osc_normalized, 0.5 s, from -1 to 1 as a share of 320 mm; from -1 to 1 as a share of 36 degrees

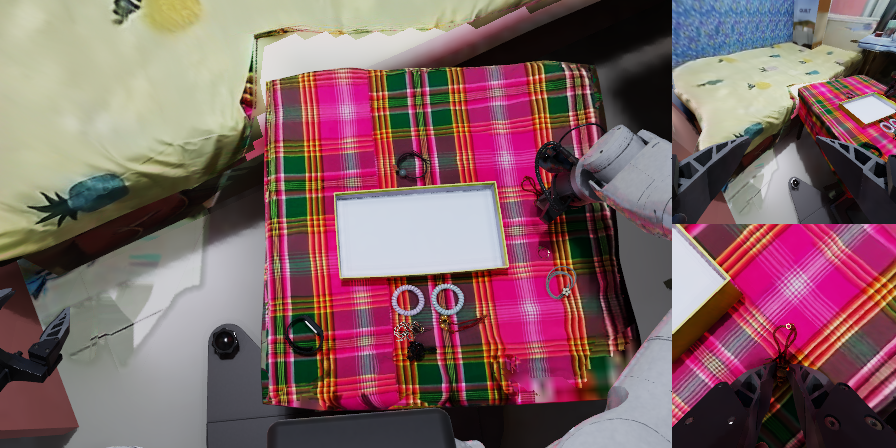R 427 -391 12, 15 14 -98, 71 -71 1, 18. L 256 403 261, 75 -33 -57, -38 -92 3, 79. Camera 86 14 1169, 27 -2 -96, -8 -100 0

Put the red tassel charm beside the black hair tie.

[0.001, 0.004, 0.046, 0.000, -0.004, 0.003, 1.00, 0.000, 0.000, 0.000, 0.000, 0.000, 0.000, -1.00]
